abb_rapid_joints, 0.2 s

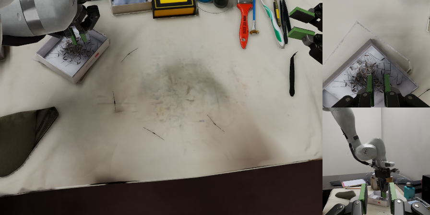R joints 68 -76 -111 -143 26 117 -127, 410 -260 247, 16 95 28, 99 -17 1, 35. L joints -36 20 20 -136 -29 158 -4, 513 170 39, 9 -9 -99, 24 -96 11, 17. Camera -10 -3 841, 39 -2 -92, 0 -100 2
T_ROB_R: MoveAbsJ [67.8,-75.9,-110.8,-142.8,25.7,116.9,-127.1], vmax, fine, tool0;
T_ROB_R: g_MoveTo 35.3;
T_ROB_L: MoveAbsJ [-36.1,20.1,19.9,-135.6,-28.9,158.4,-4.3], vmax, fine, tool0;
T_ROB_L: g_MoveTo 16.8;

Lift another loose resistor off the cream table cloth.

T_ROB_R: g_MoveTo 35.2;
T_ROB_L: MoveAbsJ [-42.2,14.9,24.6,-138.2,-21.6,156.9,-13.2], vmax, fine, tool0;
T_ROB_L: g_MoveTo 44.0;
